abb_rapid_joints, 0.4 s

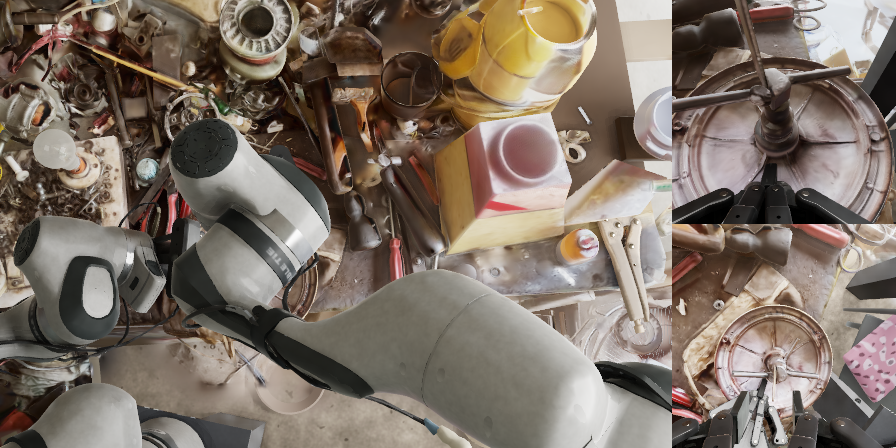R joints 34 24 25 -102 -7 118 115, 344 215 206, -10 -5 -99, -81 -57 11, 40. L joints -77 -48 122 -164 22 164 102, 317 270 29, 10 -66 -74, -99 -15 0, 0. Camera 187 60 1212, 21 4 -98, 20 -98 0
T_ROB_R: MoveAbsJ [33.9,24.1,24.5,-101.5,-7.2,117.9,114.9], vmax, fine, tool0;
T_ROB_R: g_MoveTo 39.9;
T_ROB_L: MoveAbsJ [-76.9,-47.5,121.8,-164.3,22.4,163.8,102.4], vmax, fine, tool0;
T_ROB_L: g_MoveTo 0.0;

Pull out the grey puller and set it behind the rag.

T_ROB_R: MoveAbsJ [34.7,26.6,24.3,-102.7,-8.5,121.4,116.2], vmax, fine, tool0;
T_ROB_L: MoveAbsJ [-77.9,-47.6,123.2,-163.9,22.7,164.1,102.7], vmax, fine, tool0;
T_ROB_L: g_MoveTo 0.1;
